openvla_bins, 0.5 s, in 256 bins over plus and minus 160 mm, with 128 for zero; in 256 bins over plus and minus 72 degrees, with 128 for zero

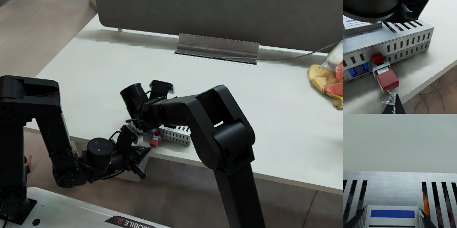R -23 -5 900, 27 -10 96, 94 23 -24, 54. L -74 108 845, 72 -23 66, 66 52 -54, 0. Camera 690, 0 -71 -70

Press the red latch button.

128 126 126 127 127 129 38 131 120 135 128 128 128 1
